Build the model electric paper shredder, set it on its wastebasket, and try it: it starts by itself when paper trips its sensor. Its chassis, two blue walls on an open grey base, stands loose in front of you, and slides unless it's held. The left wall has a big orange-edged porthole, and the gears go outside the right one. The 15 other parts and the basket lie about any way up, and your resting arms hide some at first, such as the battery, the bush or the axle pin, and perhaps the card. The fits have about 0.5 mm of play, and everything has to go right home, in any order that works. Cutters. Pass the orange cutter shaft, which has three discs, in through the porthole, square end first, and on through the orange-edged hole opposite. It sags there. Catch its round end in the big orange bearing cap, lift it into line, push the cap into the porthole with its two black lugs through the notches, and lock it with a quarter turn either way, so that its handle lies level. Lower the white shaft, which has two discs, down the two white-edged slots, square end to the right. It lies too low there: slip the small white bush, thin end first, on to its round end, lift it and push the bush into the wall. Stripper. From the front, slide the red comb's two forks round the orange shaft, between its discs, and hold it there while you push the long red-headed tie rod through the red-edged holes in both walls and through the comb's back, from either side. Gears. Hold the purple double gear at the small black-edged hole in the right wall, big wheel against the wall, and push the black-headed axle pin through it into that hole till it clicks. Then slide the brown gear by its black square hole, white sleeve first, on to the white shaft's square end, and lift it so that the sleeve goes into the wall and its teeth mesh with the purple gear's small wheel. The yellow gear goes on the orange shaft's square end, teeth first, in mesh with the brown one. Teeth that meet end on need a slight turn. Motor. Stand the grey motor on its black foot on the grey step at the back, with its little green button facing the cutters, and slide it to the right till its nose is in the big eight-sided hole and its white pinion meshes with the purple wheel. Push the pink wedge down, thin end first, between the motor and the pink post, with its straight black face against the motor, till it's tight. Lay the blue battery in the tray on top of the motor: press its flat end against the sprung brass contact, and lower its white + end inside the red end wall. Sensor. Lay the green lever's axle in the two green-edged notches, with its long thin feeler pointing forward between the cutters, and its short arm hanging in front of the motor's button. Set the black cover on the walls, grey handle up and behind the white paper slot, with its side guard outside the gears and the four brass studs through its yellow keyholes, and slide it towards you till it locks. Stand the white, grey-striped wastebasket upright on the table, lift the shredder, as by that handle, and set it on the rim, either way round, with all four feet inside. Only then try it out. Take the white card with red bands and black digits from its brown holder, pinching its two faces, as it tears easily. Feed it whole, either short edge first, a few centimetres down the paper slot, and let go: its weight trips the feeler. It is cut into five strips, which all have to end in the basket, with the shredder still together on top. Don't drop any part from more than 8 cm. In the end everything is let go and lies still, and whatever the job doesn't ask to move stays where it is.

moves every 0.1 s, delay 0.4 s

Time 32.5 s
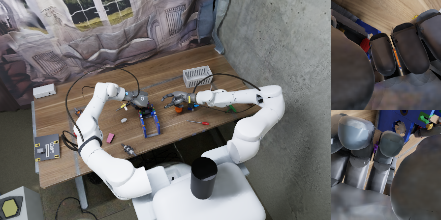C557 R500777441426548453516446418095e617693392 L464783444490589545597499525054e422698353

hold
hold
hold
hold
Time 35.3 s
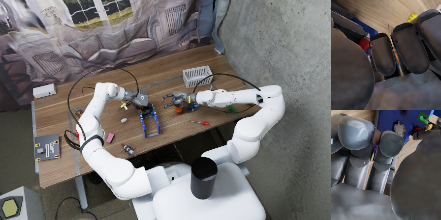C557 R500777441426548453516446418095e617693392 L466783445495590544596493525059e424699354

L508498502
L509498502
L509498502
L509498502
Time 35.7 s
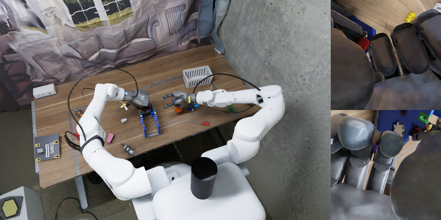C557 R500777441426548453516446418095e617693392 L467783446496590544596492525059e424700354

L510498502
L509499502
L507499501
L505499501
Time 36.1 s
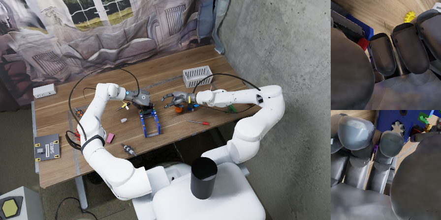C557 R500777441426548453516446418095e617693392 L469783446496590544596491525059e425700354

L504498501
L504498501
L504498500
L505498500
